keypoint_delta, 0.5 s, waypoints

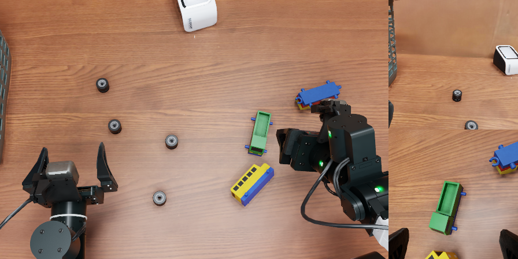R 214 782 260, -27 74 62, 95 32 2, 75. L -200 727 210, -7 7 100, 99 -7 7, 97. Camera 916, 2 94 33, 100 -2 0

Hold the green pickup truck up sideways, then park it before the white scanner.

R436500594543578411538540367
